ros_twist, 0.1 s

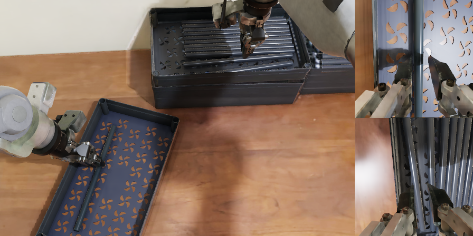R 680 -175 173, 8 1 -100, 99 12 8, 19. L 493 152 21, 11 -38 -92, -26 -90 34, 21. Camera 109 -17 880, 50 -1 -86, -2 -100 0

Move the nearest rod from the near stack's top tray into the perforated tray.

right_twist: {linear: {x: -0.013, y: 0.001, z: -0.157}, angular: {x: -0.02, y: 0.16, z: 0.14}}
right_gripper: {position: 0.020}
left_twist: {linear: {x: 0.027, y: 0.045, z: 0.118}, angular: {x: -0.09, y: -0.21, z: 0.09}}
left_gripper: {position: 0.026}
